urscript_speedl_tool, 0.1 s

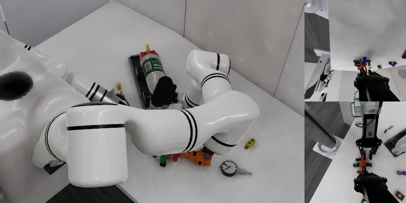R 71 954 673, -16 99 5, 30 0 95, 8. L 11 939 704, 82 51 -26, 31 0 95, 13. Camera 1012, 0 75 66, 100 0 0

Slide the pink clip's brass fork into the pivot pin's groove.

speedl(in_tool([0.000, 0.000, 0.000, 0.00, 0.00, 0.00]), a=5) # right
rq_move(255) # right
speedl(in_tool([0.001, 0.003, -0.094, 0.00, 0.00, 0.00]), a=5) # left
rq_move(203) # left
